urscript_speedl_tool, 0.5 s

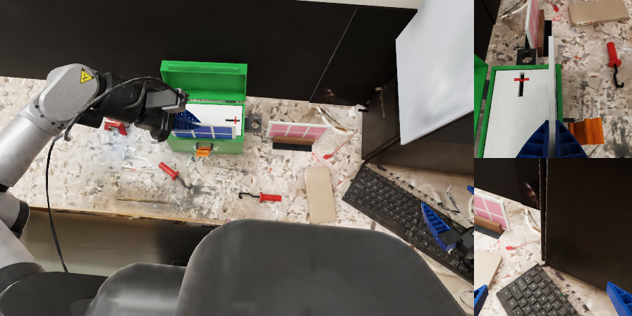R 440 646 81, -25 59 77, 94 -2 33, 102. L -101 706 273, 74 68 -3, -5 0 -100, 5. Camera 914, 0 97 26, 100 0 0

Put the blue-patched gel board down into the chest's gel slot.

speedl(in_tool([0.000, 0.000, 0.000, 0.00, 0.00, 0.00]), a=5) # right
rq_move(0) # right
speedl(in_tool([-0.013, 0.000, 0.012, 0.00, 0.00, 0.00]), a=5) # left
rq_move(255) # left
